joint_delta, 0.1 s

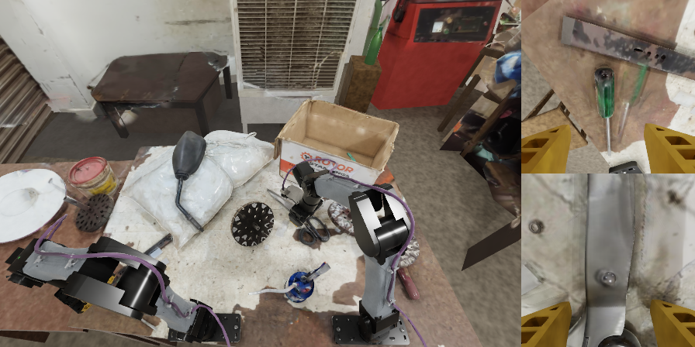R joints 22 115 77 -44 -3 -26, 361 -73 13, 10 10 -99, 75 -66 1, 60. L joints 76 97 74 -67 0 14, 70 521 98, 0 -1 -100, 88 -47 0, 55. Camera -106 60 840, 62 2 -78, 2 -100 -1

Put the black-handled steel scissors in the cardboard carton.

R500495492524479503457 L501496495499500502501
